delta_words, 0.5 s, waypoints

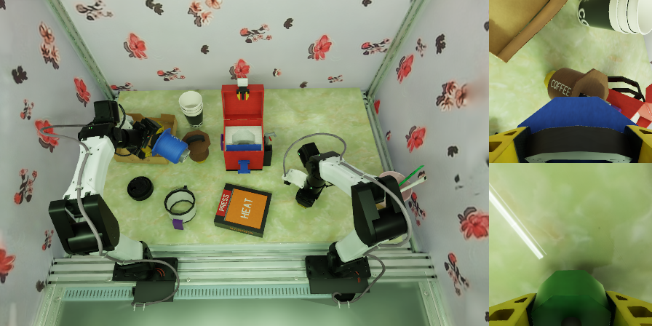R 214 951 397, -3 100 0, 51 1 86, 44. L -295 780 531, 43 75 50, 50 -66 56, 66. Camera 985, -1 87 49, 100 1 0

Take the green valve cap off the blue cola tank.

R right 7 down 7 near 6 tipnear 1 ccw 1 tipright 2 close 44 L left 63 up 19 away 73 tipaway 19 cw 4 tipleft 24 close 41
